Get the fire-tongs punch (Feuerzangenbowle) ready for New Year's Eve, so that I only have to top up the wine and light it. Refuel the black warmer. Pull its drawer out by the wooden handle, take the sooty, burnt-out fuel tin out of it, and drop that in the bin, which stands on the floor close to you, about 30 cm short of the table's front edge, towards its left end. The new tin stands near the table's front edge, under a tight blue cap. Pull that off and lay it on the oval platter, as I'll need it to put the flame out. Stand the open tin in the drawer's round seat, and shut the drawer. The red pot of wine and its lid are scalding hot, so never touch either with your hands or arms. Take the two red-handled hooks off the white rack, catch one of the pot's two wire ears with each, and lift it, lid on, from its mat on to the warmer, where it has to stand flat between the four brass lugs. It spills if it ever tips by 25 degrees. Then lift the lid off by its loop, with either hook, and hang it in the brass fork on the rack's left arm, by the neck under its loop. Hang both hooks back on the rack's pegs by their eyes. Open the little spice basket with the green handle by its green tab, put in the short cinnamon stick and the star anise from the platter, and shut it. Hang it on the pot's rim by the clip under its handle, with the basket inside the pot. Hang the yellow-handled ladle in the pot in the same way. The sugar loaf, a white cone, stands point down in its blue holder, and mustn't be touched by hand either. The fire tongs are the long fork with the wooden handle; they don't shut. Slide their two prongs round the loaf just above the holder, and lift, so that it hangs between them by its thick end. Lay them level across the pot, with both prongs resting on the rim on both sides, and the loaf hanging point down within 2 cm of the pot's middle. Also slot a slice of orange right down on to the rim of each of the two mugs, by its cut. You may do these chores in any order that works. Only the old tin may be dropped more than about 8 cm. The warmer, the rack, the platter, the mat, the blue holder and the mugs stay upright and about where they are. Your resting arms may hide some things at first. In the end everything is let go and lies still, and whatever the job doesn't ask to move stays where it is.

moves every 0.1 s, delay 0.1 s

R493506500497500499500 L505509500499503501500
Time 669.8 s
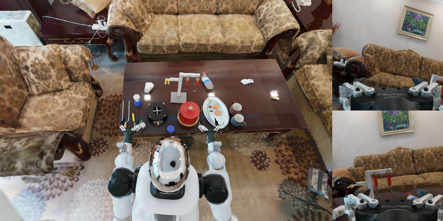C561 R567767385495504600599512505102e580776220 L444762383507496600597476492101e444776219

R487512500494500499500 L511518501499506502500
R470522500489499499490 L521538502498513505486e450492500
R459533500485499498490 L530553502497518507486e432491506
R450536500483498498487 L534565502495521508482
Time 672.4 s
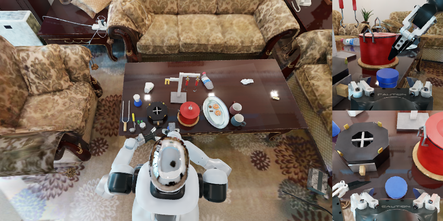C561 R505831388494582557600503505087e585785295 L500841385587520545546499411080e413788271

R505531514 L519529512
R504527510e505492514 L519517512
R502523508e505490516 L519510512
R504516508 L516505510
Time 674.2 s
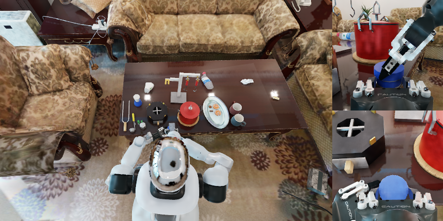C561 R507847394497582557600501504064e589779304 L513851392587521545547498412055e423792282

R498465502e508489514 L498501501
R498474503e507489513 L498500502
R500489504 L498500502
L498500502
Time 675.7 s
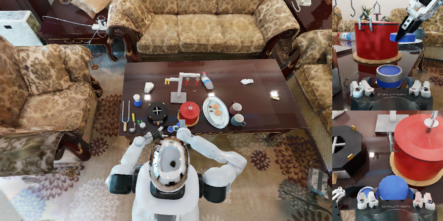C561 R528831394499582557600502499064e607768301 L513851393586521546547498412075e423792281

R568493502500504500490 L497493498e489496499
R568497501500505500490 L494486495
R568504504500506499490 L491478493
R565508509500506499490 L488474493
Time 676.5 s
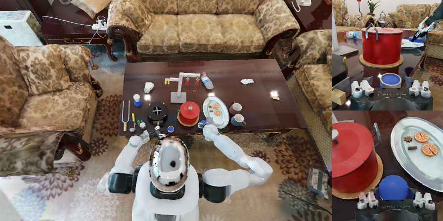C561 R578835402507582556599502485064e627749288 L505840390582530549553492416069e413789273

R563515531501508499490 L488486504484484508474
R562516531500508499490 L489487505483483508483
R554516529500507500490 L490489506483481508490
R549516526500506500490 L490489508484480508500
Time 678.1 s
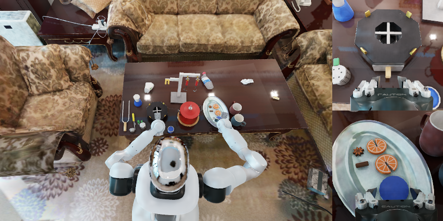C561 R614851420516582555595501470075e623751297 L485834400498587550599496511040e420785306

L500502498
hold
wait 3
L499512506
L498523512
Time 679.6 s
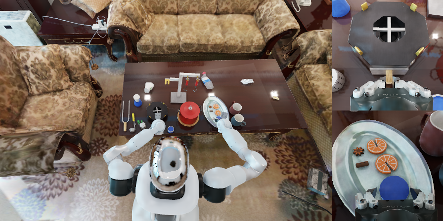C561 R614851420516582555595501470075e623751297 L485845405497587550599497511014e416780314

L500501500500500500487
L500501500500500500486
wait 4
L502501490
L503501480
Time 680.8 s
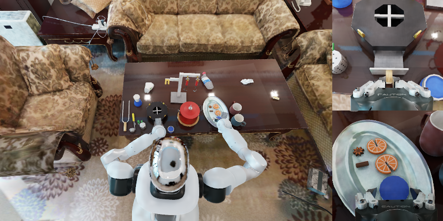C561 R614851420516582555595501470075e623751297 L486845392497587550599497511014e412781308

L506501456
L506501457
L505501466
L504501476
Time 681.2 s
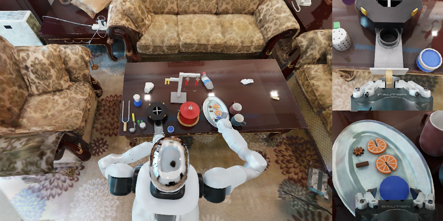C561 R614851420516582555595501470075e623751297 L488845376497586550599497511014e409782301

L502502487
L501502494
L501502497
L501502497
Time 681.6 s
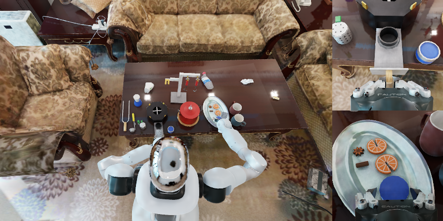C561 R614851420516582555595501470075e623751297 L488845372497587550599497511014e408782299

L501502497
L501501497
L501501497
L501502498
L500501498
L500501498
R499487496 L500501499500500500526
R498474492 L500501499500500500526
R485465487501496501500 L500489500500501500523
R471464481501491501500 L500474502500501500507
R450478478500484501500 L497467518500512500533
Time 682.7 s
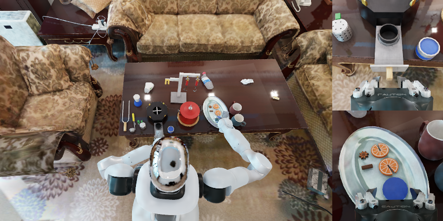C561 R611841416514582556596501473075e627747293 L488844370497587548600498510039e407781300

R437491478500480501500 L494468532498523500532
R430501475500478501500 L485477551499528501529
R432502474500477501500 L488487560500532500513e460434551
R433501474500477502500 L485503553499525501506e467427556
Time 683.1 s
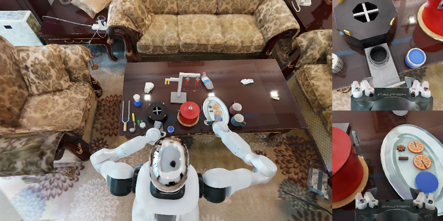C561 R586837408498581559600502501075e630743289 L488834383516589543596496473074e398770309

R433500475500478502500 L482513543500518503500
R433500475500478501500 L492527522499510503500
R431498477500478501500 L494531514500502502500e507489517
R429498478501478502500e494501516 L502527506e508493515
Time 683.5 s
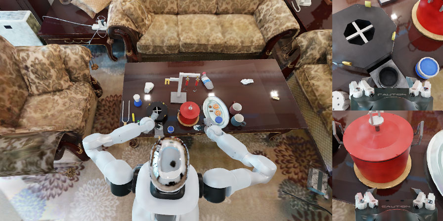C561 R560837398478581555595503532075e630743290 L485840397524589538588497453077e392751325

R430497480502479502500e492502519 L500519506
R430498482503480502500 L501508504501500501460
R429498485504480503500 L501501503501500500460
R436498486504482503500 L501498503501500500460e501483513
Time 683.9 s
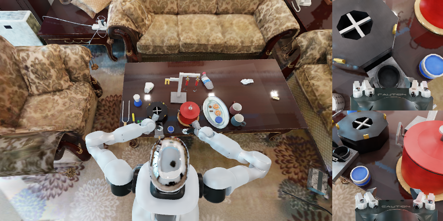C561 R533836391461578549581503559075e626745297 L485847398523589538588497453061e394749329

R444498488504485502500 L501498502500500500460e501478516
R462499492503490502500 L500499501500501501460
R475500494501494501500 L500499501501501500460
R491502498e498495509 L501498502
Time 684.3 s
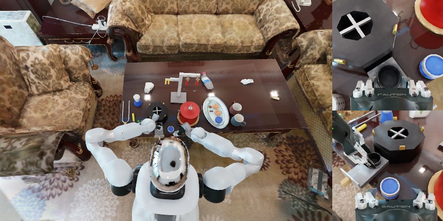C561 R514835387450574545569502572075e622749303 L485847398523589538588498453055e394745332

R496500499e500494507 L501498501e501489508
L501498501e502490508
L500498502
R501501499 L502498501
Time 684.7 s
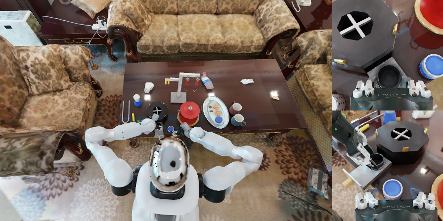C561 R512835387450574545568502574075e621748306 L485847398523589538588497453055e394743333

L501498501
L501499502
L500500501
hold
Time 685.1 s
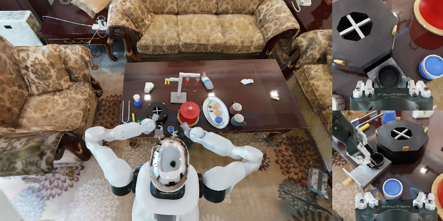C561 R512835387450574544568502574075e621748306 L485846398524589539588497453055e394743333

hold
L500490501
L500481501
L497470493
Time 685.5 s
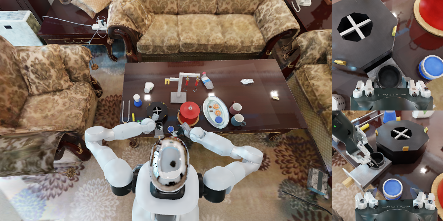C561 R512835387450574544568502574075e621748306 L485844398524589539588497453055e393741333

L493464484e484473497
Re502491506 L485469465e474471485
Re502489508 L479478450501502500490
L476492436501509498490
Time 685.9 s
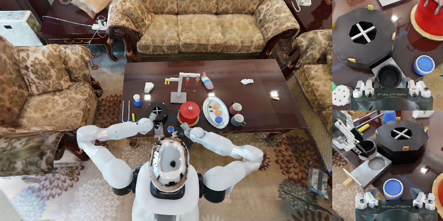C561 R512835387450574544568502573075e621747306 L482832394524588540588498453055e387733331

L478495436503514495490
R496507502 L474501434504516494490
R493513504 L475503434505518494490
R490520506 L474505433505518494490
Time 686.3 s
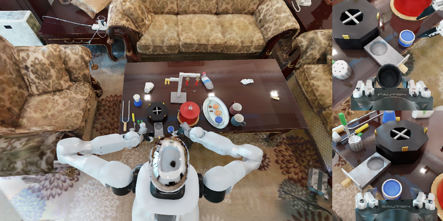C561 R511836388450574545568501573075e620747308 L470829366539583539576496435055e370723306

R489524506e487505515 L474505435505518493490
R491524505e488504514 L473506435504517494490
R494521506 L472506437505517494490
R496516505 L475511442504515495490
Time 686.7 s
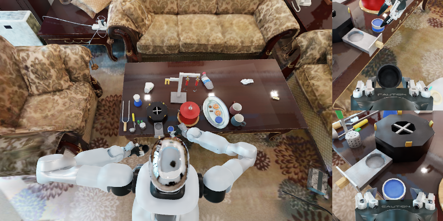C561 R508845390450574545568502573075e616750312 L461830341558575533554495416055e362711283

R496515502 L474518446503512497490
R498509500500499501460 L482525454502509497490
R499504499500499501460 L485531457501506498490
R500502499500500500460 L492538463500504500490
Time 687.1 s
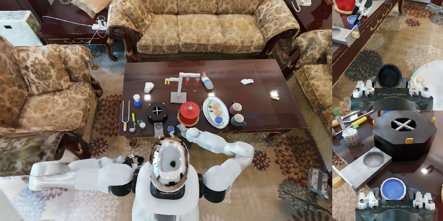C561 R506848392449574545567502574060e613752314 L453837321568568527539498408055e362707277

R501502499500500499460 L495543466
R501502499500500499460 L499542470
R501502499500500500460 L498541471
L498530479e504526509
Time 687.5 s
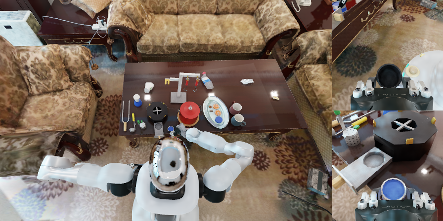C561 R506848392449574545567502574055e613752314 L452851310568568526537498407055e363715286

L497520486e502517501
R501502499e500496504 L498509498501500500527
Re500496504 L499503501501500500528
L498501499500500500524
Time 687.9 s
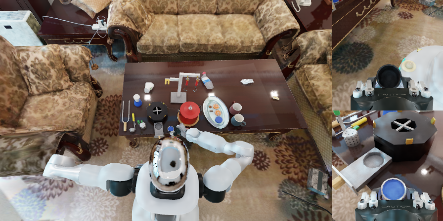C561 R506848392449573545567502574055e613751314 L452859304569568525536497407065e364723289

L498501499500500501508
L498501499
hold
hold
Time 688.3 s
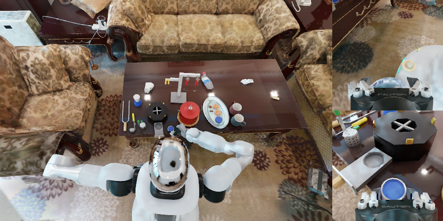C561 R506848392449573545567502574055e613751315 L452859304568569525536497407081e364723289

hold
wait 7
R501491499 L500492506
R501482499 L500484511
R488474504 L500467525
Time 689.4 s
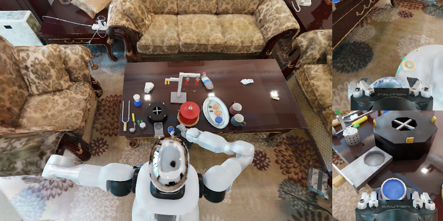C561 R507848390450575544567502574055e613750315 L451858305568569525536497407081e364720287

R474469511 L500454533
R457476514 L505452541500495500500
R449485515 L510458541498491501500
R446490515 L520471540495485502473
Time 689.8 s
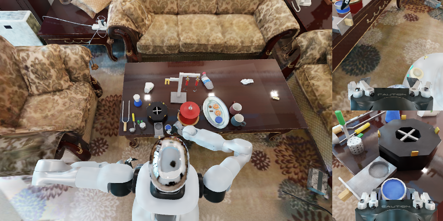C561 R498842393450575544568502574055e610751319 L451842318565571527541496409081e362710280

R449491516 L526483542493479503473
R463495513 L536493539491474504460
R475499510e481498516 L540500540491471505470
R488505508e489495512 L544501538492471503480
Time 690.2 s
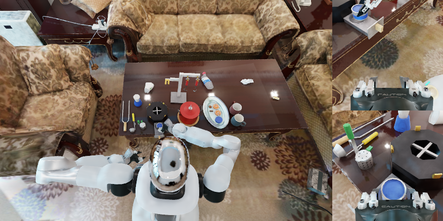C561 R482842397449574544567502574055e598756326 L460838336547580539571492431043e364716286

R494507505 L543502539493471503492e527568552
R498507504 L541503540496470503500e539575550
R498508501 L541503543498468503500
R498504501 L536505541499469503500
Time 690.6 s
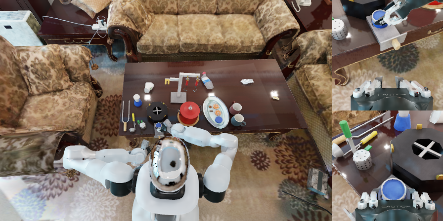C561 R480846398449574545567502574055e595755328 L475840352521586547595493471029e376742307

R498500501 L534505539499470503500
Re499493506 L524505527499478502500
Re499492507 L517503519500487501500
L505504509500494501500
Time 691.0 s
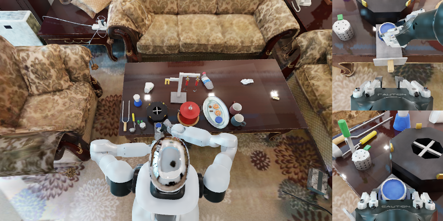C561 R480846399449573545568502574055e595755329 L487841365499587550600497506029e397762321

L503502503
hold
hold
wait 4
R499500499500500500518 L501502504
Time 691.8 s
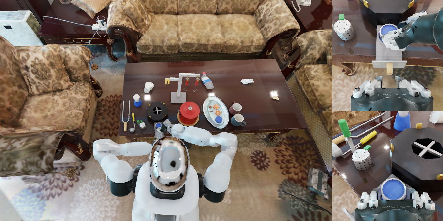C561 R480846399449573545568502574055e594754330 L488842367497587550599497510029e400763322

R499500499500500500518 L500505507
R501491497500500500516 L499506509
R502478498501500501505 L498506511
R511464502502502502500 L499506512e502493509
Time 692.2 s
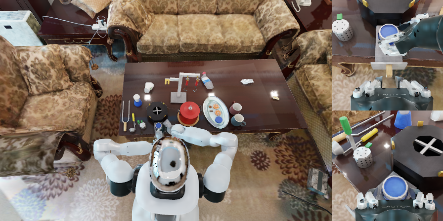C561 R480846397450574544567502574071e596753329 L488844369498587550599497510029e401763323

R519455507503505502500 L498505513e502492510
R529452521506510502482 L497503520
R534453532507514502482e522483492 L496502527
R539456538508516503476e519485493 L494499537
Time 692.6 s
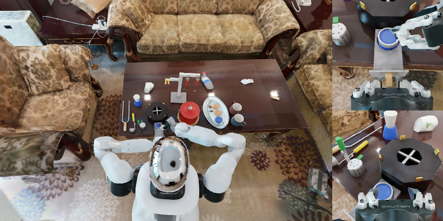C561 R490831402454572553575499566062e604749326 L488846375498587549600497509029e402761326

R540454540509516503485 L494498543
R542458538508517503491 L493498544
R541457539508516503500 L493498544
R543461540508514503500 L493499541
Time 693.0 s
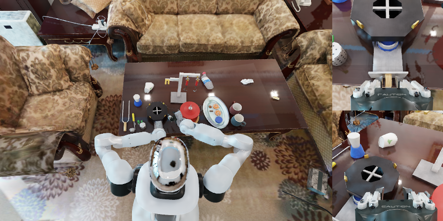C561 R507816417467564569588496546043e611744323 L486846391498587549600497509029e403758330

R545463542508514503500 L493499539
R549466542508513504500 L494499531
R549466542508512504500e509500490 L495498525
R552468543508513503500e506502491 L497499516
